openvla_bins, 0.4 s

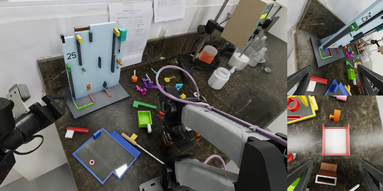R 139 153 623, 28 46 84, 43 72 -54, 89. L -278 30 503, 16 -43 89, 82 -44 -37, 90. Camera 597, 20 -64 -74

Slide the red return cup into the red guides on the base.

130 130 137 133 125 128 254 128 128 128 128 128 128 255
